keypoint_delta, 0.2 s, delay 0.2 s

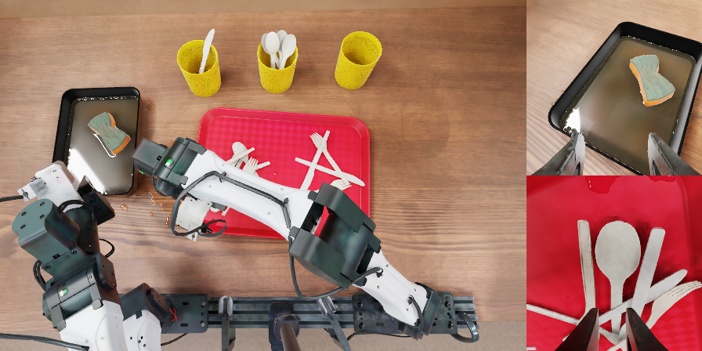R -99 728 193, 13 98 18, -90 4 43, 18. L -350 628 170, -42 52 75, 87 0 49, 42. Camera 790, -1 96 29, 100 1 0

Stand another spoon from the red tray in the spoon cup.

R503536499508493528517492525 L500500500496500498504500502
